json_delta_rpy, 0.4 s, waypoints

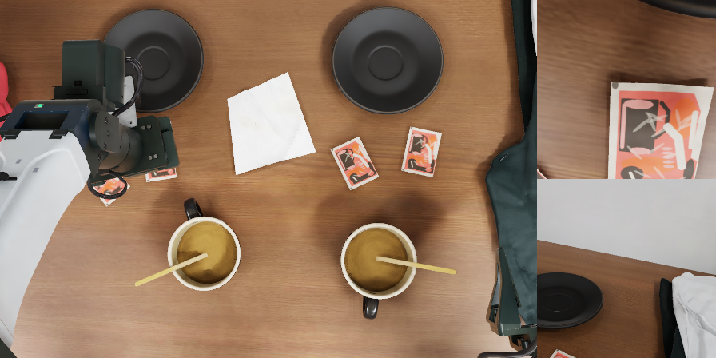R 241 -221 195, 98 15 -9, 16 -97 16, 91. L 362 256 37, 4 2 -100, 24 -97 -1, 77. Camera 265 32 718, 10 7 -99, 1 -100 -6

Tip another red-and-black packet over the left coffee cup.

{"right": {"position": {"x": 0.0, "y": 0.0, "z": 0.4}, "rotation": {"roll": 0.0, "pitch": -0.1, "yaw": 0.0}}, "left": {"position": {"x": 0.1, "y": -10.0, "z": -16.0}, "rotation": {"roll": -0.4, "pitch": 0.4, "yaw": -4.4}, "grip": 0.85}}
